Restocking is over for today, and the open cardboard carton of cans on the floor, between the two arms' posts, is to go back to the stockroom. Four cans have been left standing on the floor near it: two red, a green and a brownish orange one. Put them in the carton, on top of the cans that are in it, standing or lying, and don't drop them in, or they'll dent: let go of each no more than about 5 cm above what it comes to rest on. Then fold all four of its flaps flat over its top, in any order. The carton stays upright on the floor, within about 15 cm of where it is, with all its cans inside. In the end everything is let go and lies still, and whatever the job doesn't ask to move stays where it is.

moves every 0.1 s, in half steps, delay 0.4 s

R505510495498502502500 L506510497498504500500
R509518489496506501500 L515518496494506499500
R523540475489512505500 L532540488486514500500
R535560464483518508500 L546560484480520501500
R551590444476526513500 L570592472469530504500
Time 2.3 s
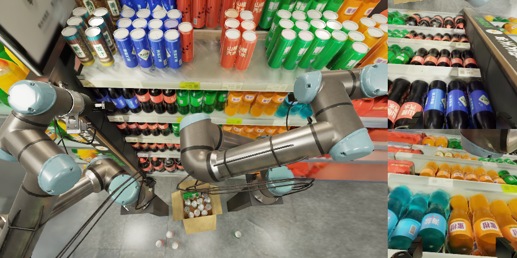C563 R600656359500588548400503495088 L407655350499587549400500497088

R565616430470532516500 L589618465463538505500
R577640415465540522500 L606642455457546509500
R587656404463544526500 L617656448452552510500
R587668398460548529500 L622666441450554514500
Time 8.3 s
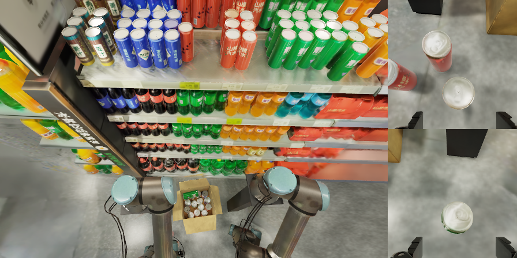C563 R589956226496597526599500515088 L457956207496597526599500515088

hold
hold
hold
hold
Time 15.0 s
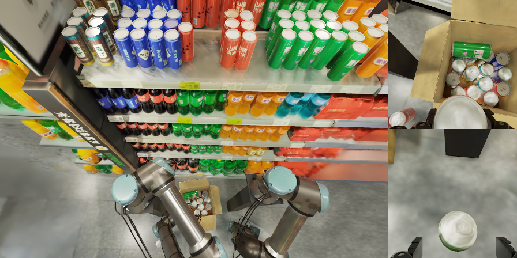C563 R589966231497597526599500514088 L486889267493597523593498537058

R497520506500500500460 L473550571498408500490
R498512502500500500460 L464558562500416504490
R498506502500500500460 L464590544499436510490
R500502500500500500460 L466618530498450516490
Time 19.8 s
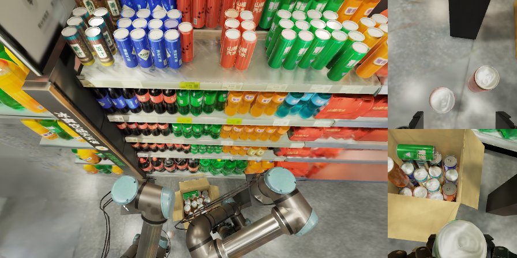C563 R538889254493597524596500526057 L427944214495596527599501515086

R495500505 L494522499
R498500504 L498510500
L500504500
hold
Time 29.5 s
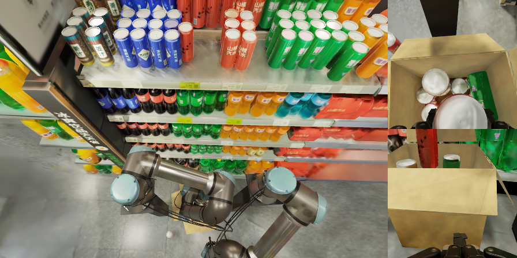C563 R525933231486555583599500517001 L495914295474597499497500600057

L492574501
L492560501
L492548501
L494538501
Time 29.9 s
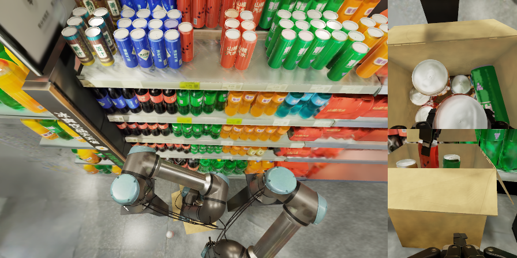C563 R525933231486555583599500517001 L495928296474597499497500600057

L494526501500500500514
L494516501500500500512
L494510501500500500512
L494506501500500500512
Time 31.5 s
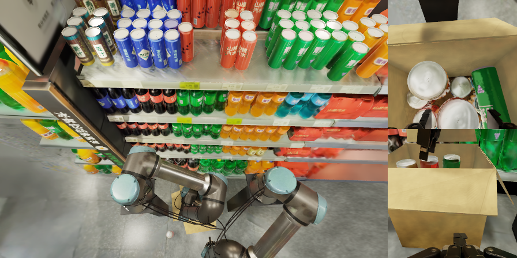C563 R525933231486555583599500517001 L494925295474597499498500600070

L444422332510576515508
L434442322510582515508
L419478325507584511507
L408508329505586507506
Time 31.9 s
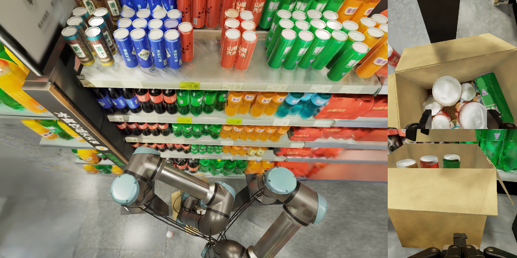C563 R525933231486555583599500517001 L491911284470595507516498599070

L395544340501586504507
L386574351498586502506
L380600366494584499506
L376616376490582499506
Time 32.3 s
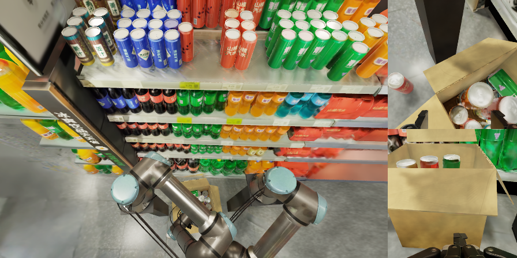C563 R525933231486555583599500517001 L483906262469593521548496587078

L377632388488580499500
L376642396486576498500
L380652408484574498500
L383660419484570498500
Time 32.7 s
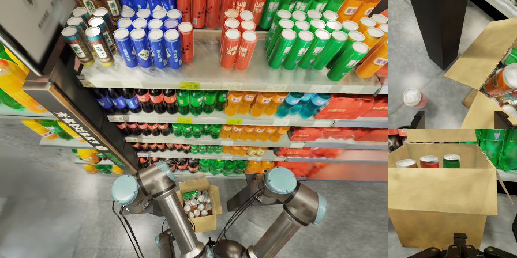C563 R525933231486555583599500517001 L470915244478593530576497565084

L401658439486562498500
L417654457486552498500
L440630478490538499500
L461608493494526499500
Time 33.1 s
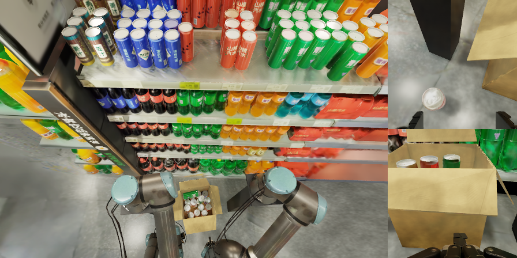C563 R525933231486555583599500517001 L455933232489595530592499538087

L476574499496516500500
L488544502498508500500
L494524501
L498510500
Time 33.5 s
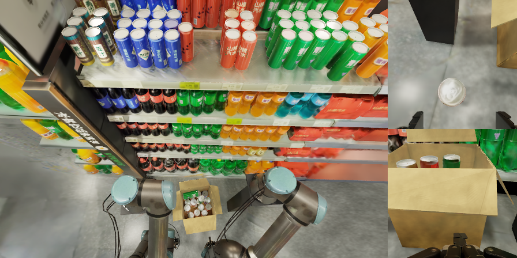C563 R525933231486555583599500517001 L446951227495596526598500518087

L498504500
hold
hold
hold
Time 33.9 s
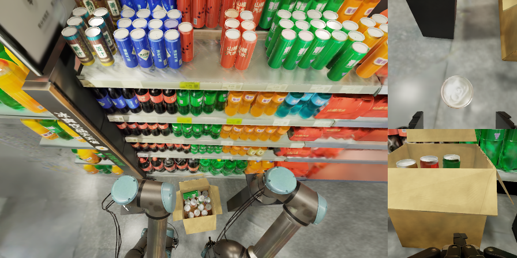C563 R525933231486555583599500517001 L444956228496597526599500515087

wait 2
L499510512
L497522524
L496544532
L495564538
L496574536
L496580532
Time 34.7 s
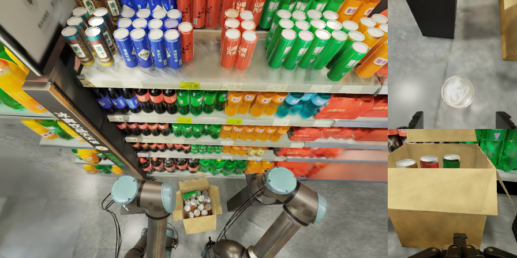C563 R525933231486555583599500517001 L444957228496597526599500515087

L497572526
L497564522
L498552518
L498542514
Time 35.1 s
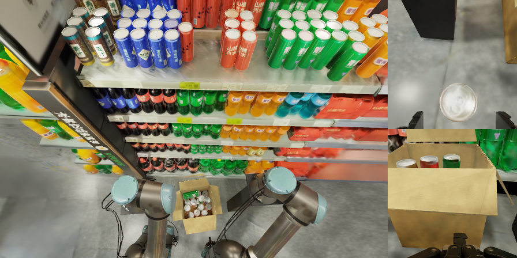C563 R525933231486555583599500517001 L444964232496597526599500515087

L499532510500500500492
L499526508500500500492
L500516504500500500460
L500510504500500500460
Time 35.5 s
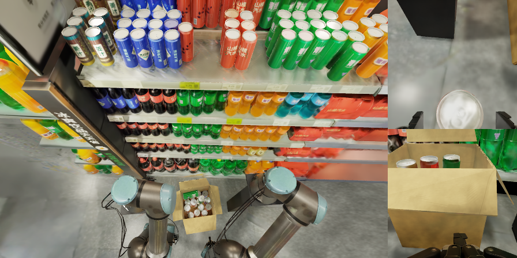C563 R525933231486555583599500517001 L443972235496597526599500515087

L500504502500500500460
L500502502500500500460
L500500500500500500460
L500500500500500500460
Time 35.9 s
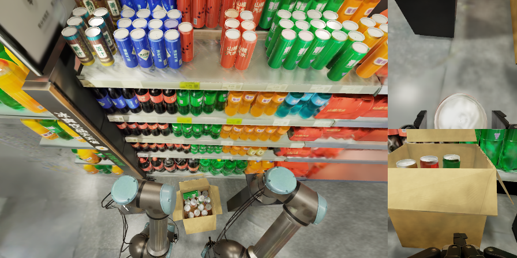C563 R525933231486555583599500517001 L443974235496597526599500515078

L500498500500500500460
L500498500500500500460
L500482500
L500466500
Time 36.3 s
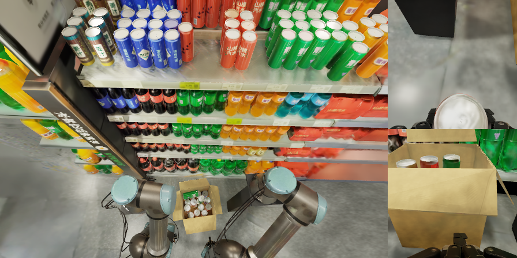C563 R525933231486555583599500517001 L443975236496597526599500515057

L500428496
L502396496500500502490
L514354502500500504490
L525322509499500508490
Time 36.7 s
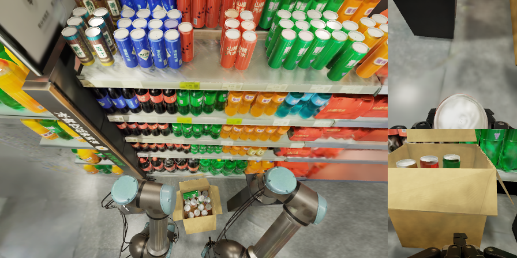C563 R525933231486555583599500517001 L443974236496596526599500515057

L538300517499500510490
L547288524497500510490
L555282529497500510490
L558280533497500510490
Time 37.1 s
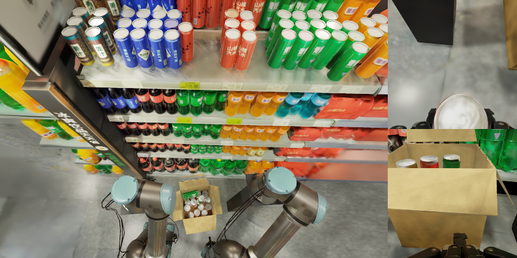C563 R525933231486555583599500517001 L444961237496596526599501515057

L564280538497500508490
L567282543497502508490
L574288550
L582292555496502501490
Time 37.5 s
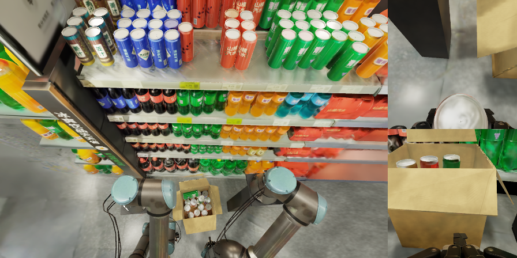C563 R525933231486555583599500517001 L450935240492596525599505515057

L593318562496502498490
L602342569499504494490
L616380575499504490490
L623412582501504488490
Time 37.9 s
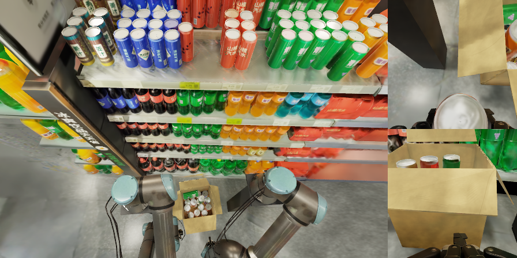C563 R525933231486555583599500517001 L458910245489596524599508514057

L614444575501504488490
L602466567503504488490
L573480547503504492490
L547490530501502494490
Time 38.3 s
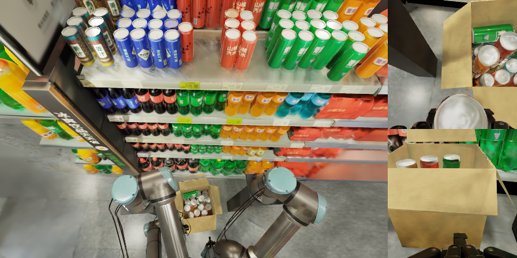C563 R525933231486555583599500517001 L471892254492597524599505513057

L526494515
L513496506
L508498501
L504498499
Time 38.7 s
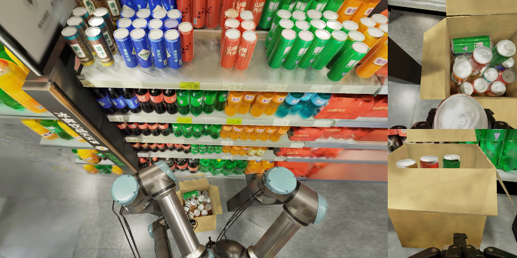C563 R525933231486555583599500517001 L482888261496597525599501511057

hold
hold
hold
hold
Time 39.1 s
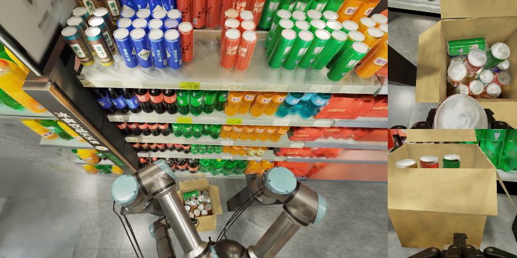C563 R525933231486555583599500517001 L483888262497597525599500511057

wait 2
R502502502500494500500 L510504515504500500490
R503504506500488500500 L520510531506498501490
R507508511500474500500 L539520561512496500490
R512514518500462500500 L558528584514496500490
R516516520500454500500 L568534597516494500490
R517518522500448500500 L574540604516494500490
R516516520500452500500 L574546584510494501490
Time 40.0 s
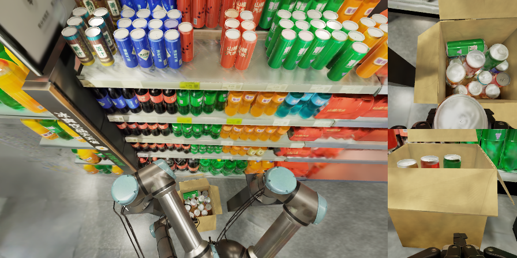C563 R525933231484555582598500520001 L485888264497596526599500511057

R512514518500458500500 L575552564506494503490
R508508513500472500500 L562572534494494501490
R505504509500482500500 L551592514486494500490
R503502504500490500500 L532618504484496500490
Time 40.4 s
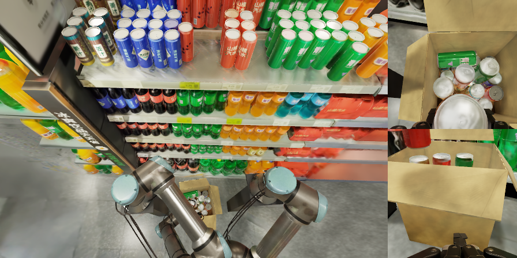C563 R527936234468555577592500538001 L494892275497595532599499514057

L518638498486498500490
L508646499490498501490
L502646500
L498636502
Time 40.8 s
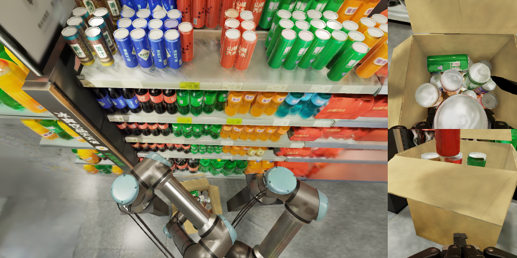C563 R528936235460555573587499549001 L501901279496595529599499516057

L498626504
L496608503
L496592503
L496574503
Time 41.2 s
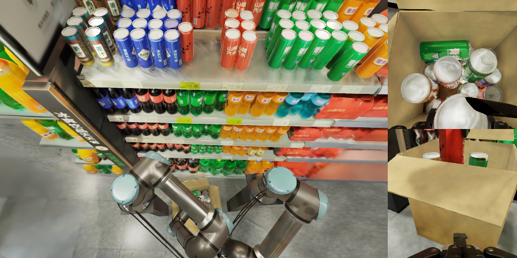C563 R528937235459555573587499550001 L503918278496597525599500517057

L496560503
L496548503
L498538504
L498528504502500500514
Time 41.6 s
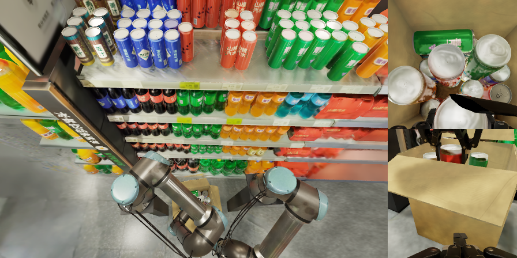C563 R528937235459555573587500550001 L503931278495597525599500517057

L498518504502500500512
L496512503502500500512
L496508503500500500512
L496506503500500500509
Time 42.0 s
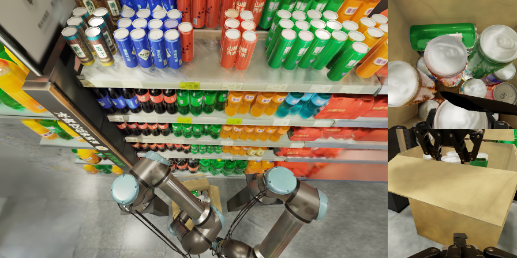C563 R528937235459555573587499550001 L503936278495597525599500517057

L496504503
L498484502
L498464502
L498430502
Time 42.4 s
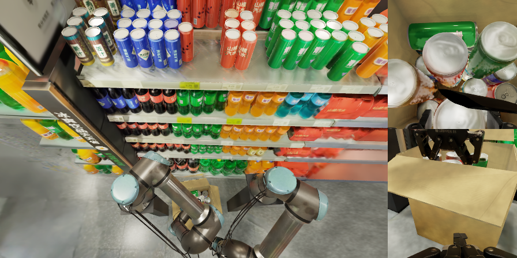C563 R528937235459555573587499550001 L503937278495597525599500517069

L502400496
L499366494496504500481
L495342491492508499481
L488320480484514500460
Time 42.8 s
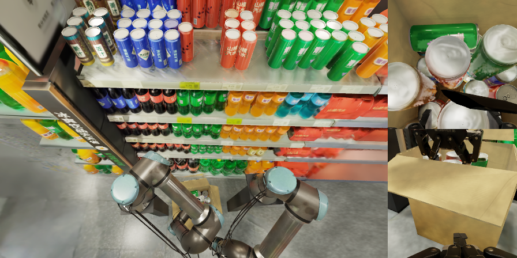C563 R529937235459555573587499550001 L502935279495597526599500517069

L483304472480518500460
L480308465478520499460
L478314463476520499460
L482344468480518500463
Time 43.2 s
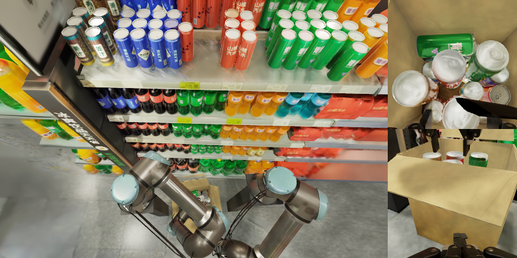C563 R528937235459555573587499550001 L501919278496597524599500515056

L483368472482514500471
L491410479488510500483
L494442485492506501490
L497468492
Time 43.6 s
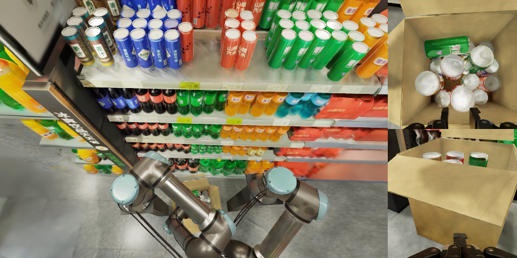C563 R528937235459555573587499550001 L499897274498599515600501507017

L501482494
L500490496
L502494498
L502496498
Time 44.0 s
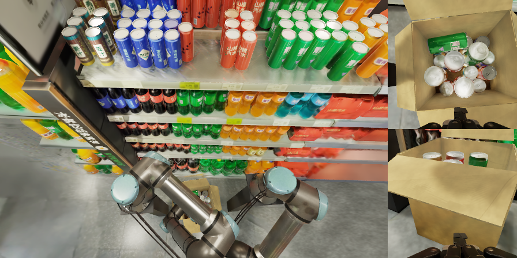C563 R528937235459555573587499550001 L497887272498599510600502503000

hold
hold
hold
hold
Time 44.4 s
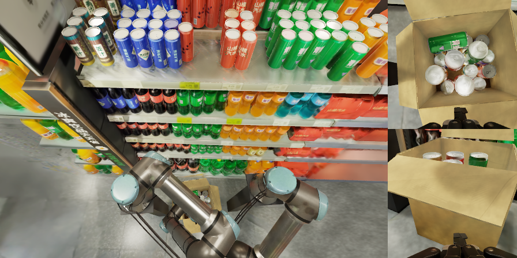C563 R528937235459555573587499550001 L497886272498599510600502503000

hold
L498502520502500500500
L495504538504498500500
L491504575508496499500
L485506607510496499500
L478508646514494500500
L472508676516492500500
L467510697520492500500
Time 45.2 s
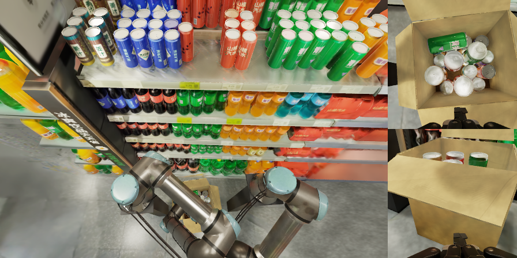C563 R528937235459555573587499550001 L498886274498599510600502503000

L464512711522490501500
L461514717522490501500
L461516719522490501500
L461522719522490501500
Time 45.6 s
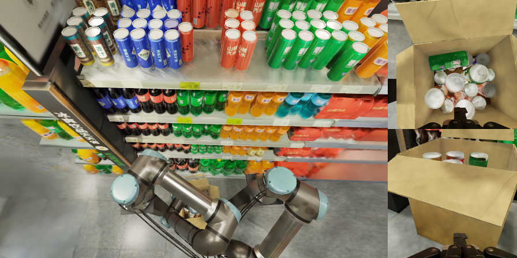C563 R528937235459555573587499550001 L496886292498599516600501506000

L461530719522490503500
L463544699520490502500
L465558681516490502500
L470570639512492501500
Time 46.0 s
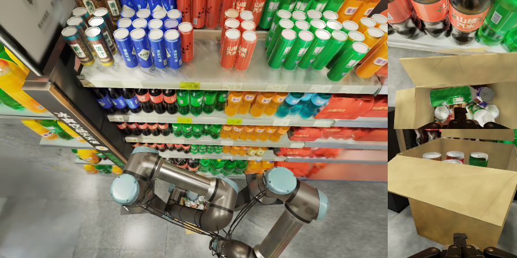C563 R528937235459555573587499550001 L492888318497597525599500510000

L477576604508494501500
L486574549504496502500
L493568507
L498544466
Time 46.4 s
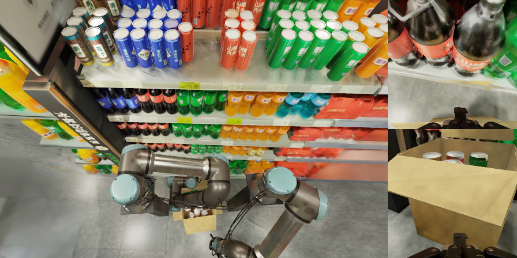C563 R528937235459555573587499550001 L488893341496595532599500515000

L503522440
L509496412
L511476395
L511476380
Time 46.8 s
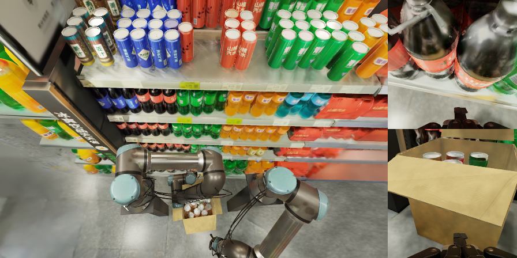C563 R528937235459555573587499550001 L487902347495594533599500516000

L514480371
L517496367
L517510365
L516532371
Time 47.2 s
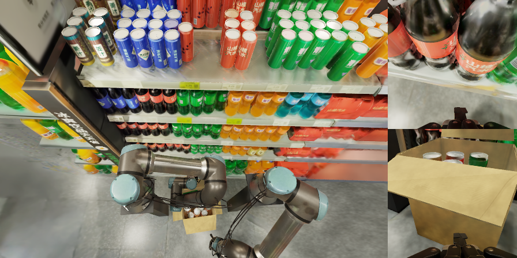C563 R528937235459555573587499550001 L488901336494594533599500516000

L513552379
L509576396
L507594410
L504598432
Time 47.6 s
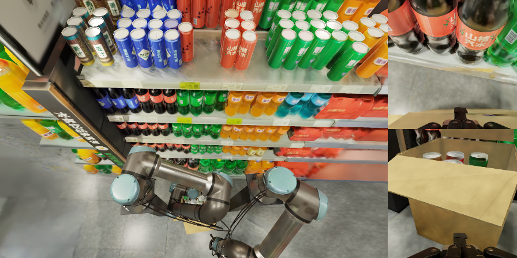C563 R528937235459555573587499550001 L491901320494594533599500516000

L502596450
L500582470
L500566482
L499546492
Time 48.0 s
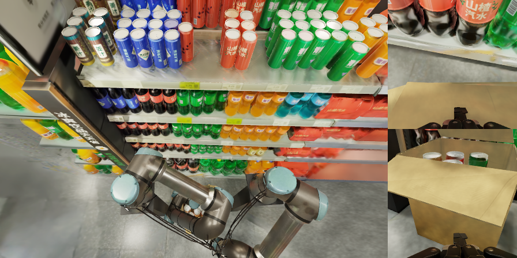C563 R528937235459555573587499550001 L493910307494594533599500516000

L499528496
L496496498
L496468500
L491444491504498500500
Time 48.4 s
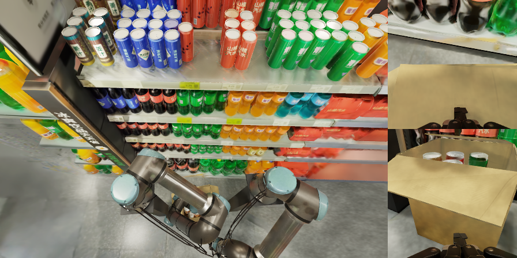C563 R528937235459555573587499550001 L493919304494594533599500516000

L492424481508498503500
L492436481508498503500
L494454485506500503500
L497474492
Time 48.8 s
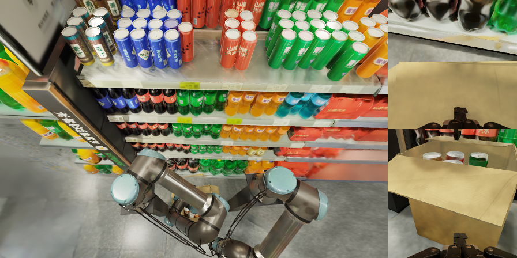C563 R528937235459555573587499550001 L493918304494594534599501516000

L499486496
L498494498
hold
hold
